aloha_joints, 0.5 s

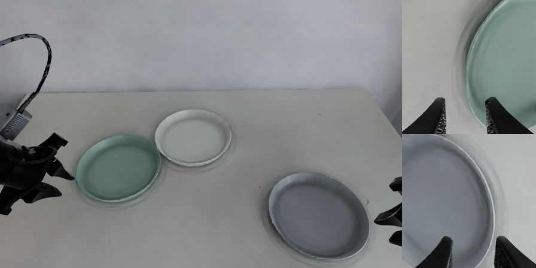R joints -14 67 -31 27 43 18, 227 -278 94, 40 27 -88, -64 -60 -47, 31. L joints 6 85 -46 -35 36 -19, 318 263 77, 36 -25 -90, 69 -58 43, 31. Camera 17 -1 509, 70 2 -71, 2 -100 -1
[0.104, 1.479, -0.798, -0.608, 0.629, -0.331, 0.33, -0.238, 1.165, -0.544, 0.476, 0.750, 0.316, 0.33]

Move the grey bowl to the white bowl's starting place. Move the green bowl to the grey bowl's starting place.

[0.102, 1.466, -0.840, -0.643, 0.695, -0.346, 0.32, -0.256, 1.173, -0.554, 0.512, 0.819, 0.305, 0.32]
